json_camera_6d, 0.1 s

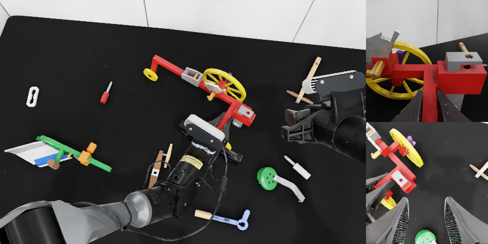R 210 -15 606, -24 -26 94, 96 -20 19, 34. L 92 -4 744, 52 -67 53, 84 50 -19, 12. Camera 800, 0 -36 -93
{"right": {"position": [0.210, -0.015, 0.606], "rotation": [-0.133, -0.945, -0.297, 0.962, -0.196, 0.191], "gripper": 0.034}, "left": {"position": [0.092, -0.004, 0.744], "rotation": [0.137, -0.546, -0.827, 0.843, 0.503, -0.192], "gripper": 0.012}}

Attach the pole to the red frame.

{"right": {"position": [0.210, -0.015, 0.606], "rotation": [-0.133, -0.945, -0.297, 0.962, -0.196, 0.191], "gripper": 0.035}, "left": {"position": [0.090, 0.000, 0.753], "rotation": [0.139, -0.554, -0.821, 0.845, 0.499, -0.193], "gripper": 0.000}}
